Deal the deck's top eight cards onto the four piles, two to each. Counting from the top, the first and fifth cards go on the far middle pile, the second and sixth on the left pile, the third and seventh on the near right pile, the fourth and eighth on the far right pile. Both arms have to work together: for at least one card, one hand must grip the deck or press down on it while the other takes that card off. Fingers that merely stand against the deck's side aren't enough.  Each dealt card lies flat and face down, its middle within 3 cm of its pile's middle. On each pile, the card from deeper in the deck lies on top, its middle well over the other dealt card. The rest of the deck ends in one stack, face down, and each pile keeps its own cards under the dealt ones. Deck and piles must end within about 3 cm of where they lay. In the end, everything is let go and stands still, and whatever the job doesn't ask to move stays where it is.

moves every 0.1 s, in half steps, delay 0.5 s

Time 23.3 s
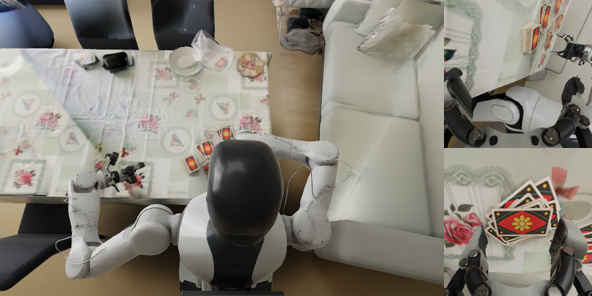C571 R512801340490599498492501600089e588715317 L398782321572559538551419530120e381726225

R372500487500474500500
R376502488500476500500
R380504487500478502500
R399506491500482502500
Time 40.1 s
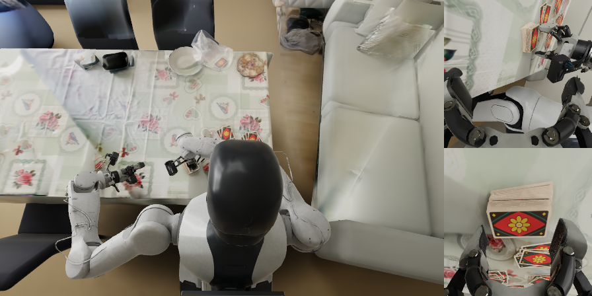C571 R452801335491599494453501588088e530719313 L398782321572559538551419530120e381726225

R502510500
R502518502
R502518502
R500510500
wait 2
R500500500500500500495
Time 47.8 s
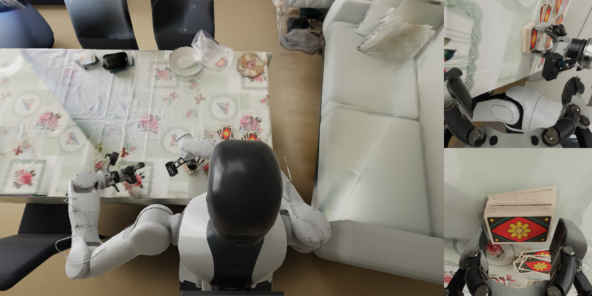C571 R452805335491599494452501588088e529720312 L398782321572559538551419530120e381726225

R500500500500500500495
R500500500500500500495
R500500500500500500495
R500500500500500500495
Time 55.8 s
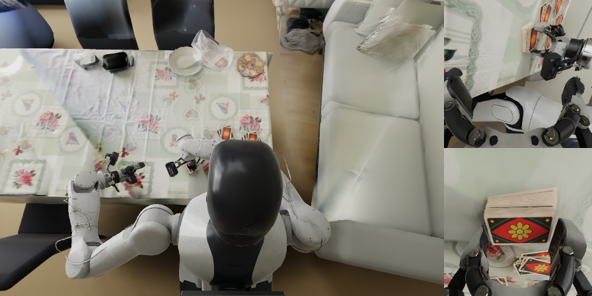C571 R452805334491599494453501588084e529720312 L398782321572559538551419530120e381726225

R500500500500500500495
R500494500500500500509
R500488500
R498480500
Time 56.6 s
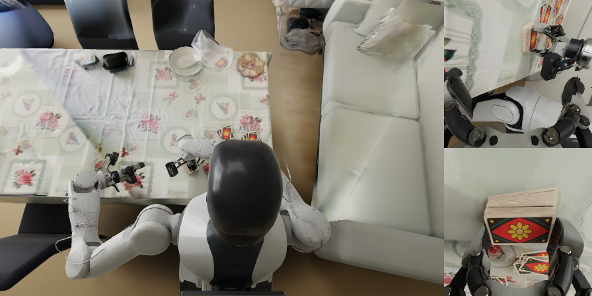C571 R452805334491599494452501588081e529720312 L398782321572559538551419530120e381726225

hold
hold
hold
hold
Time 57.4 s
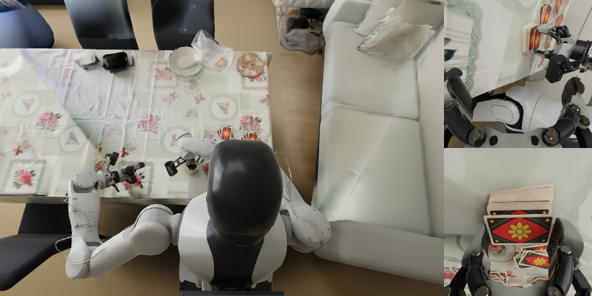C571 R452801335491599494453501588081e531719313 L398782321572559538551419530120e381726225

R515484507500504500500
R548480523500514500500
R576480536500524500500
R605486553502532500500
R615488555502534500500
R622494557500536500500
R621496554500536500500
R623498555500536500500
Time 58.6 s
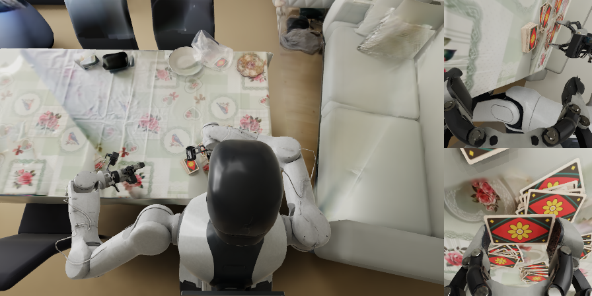C571 R484798349490599498486501599081e561716321 L398782321572559538551419530120e381726225

R621516554500536500500
R604522546500532500500
R592528539500528500500
R560528526500520500500
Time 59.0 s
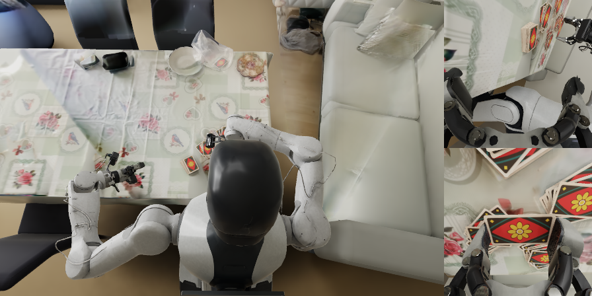C571 R505797359489599500508501600081e577715321 L398782321572559538551419530120e381726225

R542528516500514498500
R517522506
R510516502
R504510501498500500514
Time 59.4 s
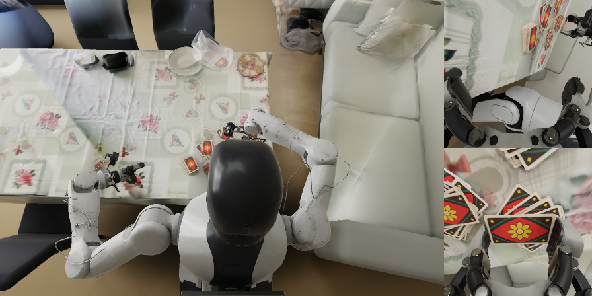C571 R527800369489599503531501595081e589714317 L398782321572559538551419530120e381726225

R502506500498500500507
hold
hold
hold
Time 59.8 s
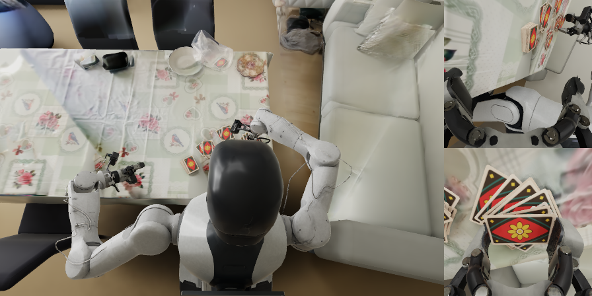C571 R534804372490599504538500592081e592716316 L398782321572559538551419530120e381726225

hold
R500472498
R500444498
R513426495504500501532
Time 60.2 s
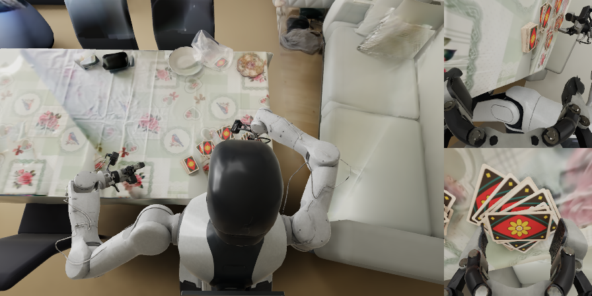C571 R535805373490599503538501592088e592716316 L398782321572559538551419530120e381726225

R528426486504500501532
R567432460502500500522
R593434441502500502505
R611444429
R607448428
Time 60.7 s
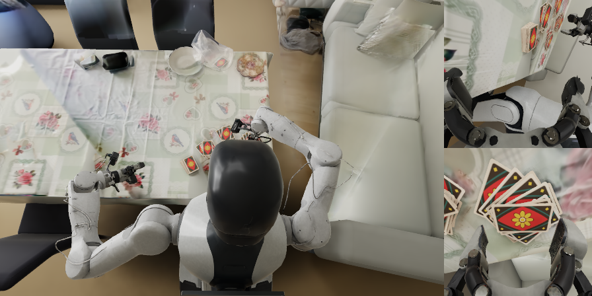C571 R535799371491600502538502592094e594714315 L398782321572559538551419530120e381726225

R585458441
R566464455e550474433
R537474474e527474461
R521482488
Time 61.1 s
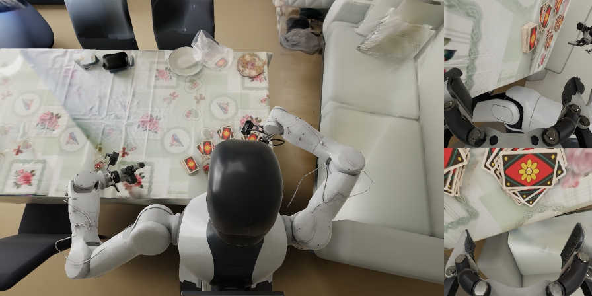C571 R552786360490599503538501592120e611707304 L398782321572559538551419530120e381726225

R507492497
R502496500
hold
hold
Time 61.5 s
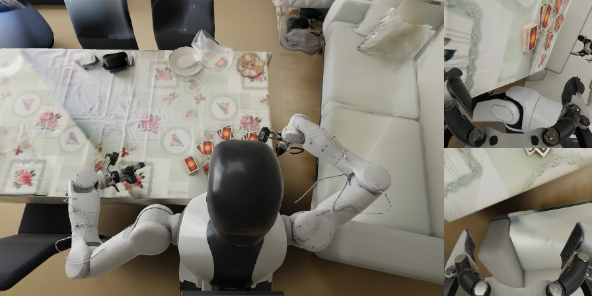C571 R566779350490599503538501592120e623703292 L398782321572559538551419530120e381726225

hold
hold
hold
hold
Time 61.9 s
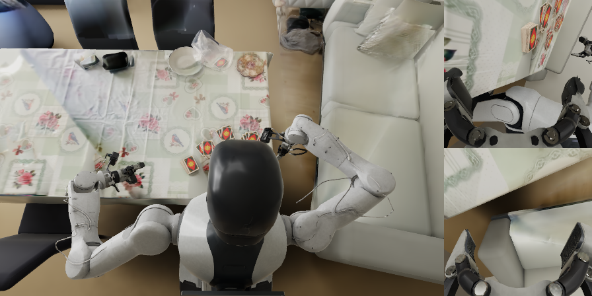C571 R567778350490599503538501592120e624702290 L398782321572559538551419530120e381726225

hold
hold
hold
hold
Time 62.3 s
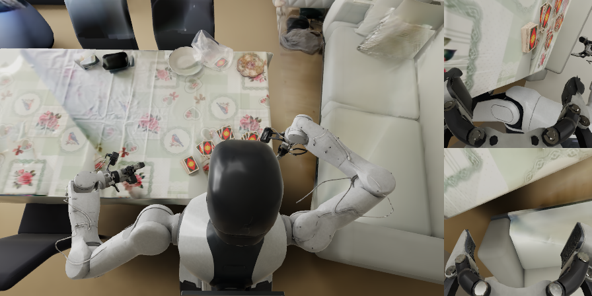C571 R567778350490599503538501592120e624702290 L398782321572559538551419530120e381726225

hold
hold
hold
hold
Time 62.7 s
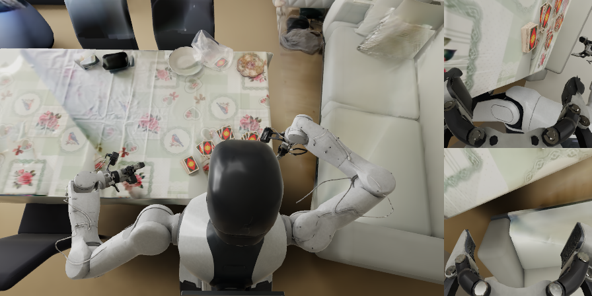C571 R567778350490599503538501592120e624702290 L398782321572559538551419530120e381726225

done
